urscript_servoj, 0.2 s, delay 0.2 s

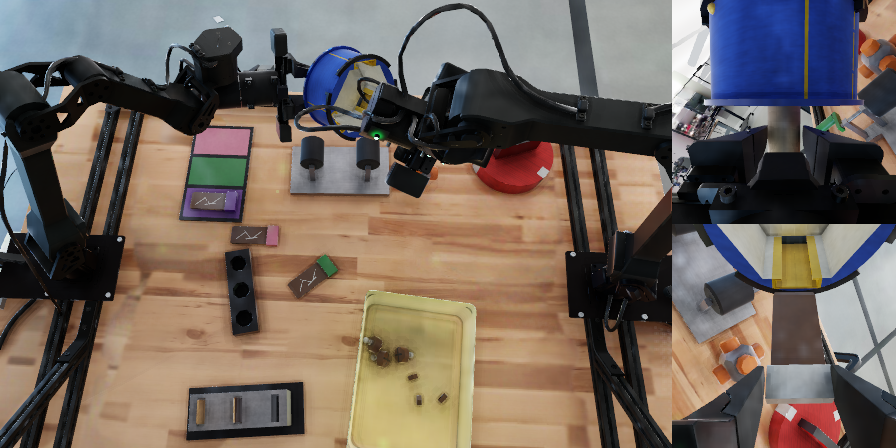R joints -13 102 94 -67 35 5, 180 -115 222, 59 7 -80, 75 -40 52, 37. L joints 46 112 52 49 31 -119, 297 40 167, 24 -96 -16, -59 -1 -81, 30. Camera -232 -10 863, 37 3 -93, 4 -100 -1
servoj([-0.2229, 1.7799, 1.6355, -1.1715, 0.6036, 0.0805]) # right
rq_move(137) # right
servoj([0.8009, 1.9480, 0.9156, 0.8513, 0.5432, -2.0848]) # left
rq_move(159) # left

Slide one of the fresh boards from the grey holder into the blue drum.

servoj([-0.2321, 1.7992, 1.6591, -1.1746, 0.6046, 0.0682]) # right
rq_move(255) # right
rq_move(255) # left
